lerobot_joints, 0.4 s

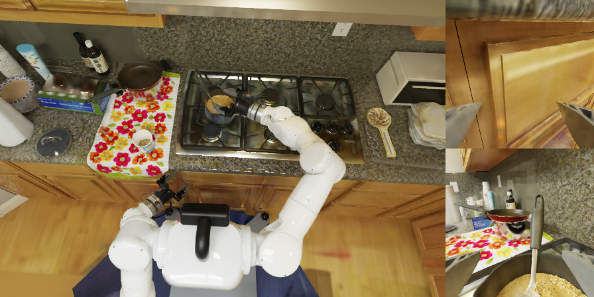R joints 20 -60 -57 -71 125 -24 40, 636 -5 175, 47 87 -13, 87 -48 -8, 86. L joints 126 -85 -111 -107 -5 -6 -52, 360 163 -123, 79 -56 -25, -58 -81 0, 86. Camera -86 -45 1087, 46 1 -89, 5 -100 1
{"right_j1.pos": 20.5, "right_j2.pos": -59.7, "right_j3.pos": -56.5, "right_j4.pos": -70.9, "right_j5.pos": 125.4, "right_j6.pos": -24.5, "right_j7.pos": 40.4, "right_grip.pos": 100, "left_j1.pos": 126.1, "left_j2.pos": -85.2, "left_j3.pos": -111.3, "left_j4.pos": -106.7, "left_j5.pos": -4.9, "left_j6.pos": -5.6, "left_j7.pos": -51.7, "left_grip.pos": 100}

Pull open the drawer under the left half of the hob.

{"right_j1.pos": 20.5, "right_j2.pos": -59.7, "right_j3.pos": -56.5, "right_j4.pos": -70.9, "right_j5.pos": 125.4, "right_j6.pos": -24.5, "right_j7.pos": 40.4, "right_grip.pos": 100, "left_j1.pos": 126.9, "left_j2.pos": -87.6, "left_j3.pos": -108.0, "left_j4.pos": -108.8, "left_j5.pos": -1.7, "left_j6.pos": -5.2, "left_j7.pos": -49.1, "left_grip.pos": 100}
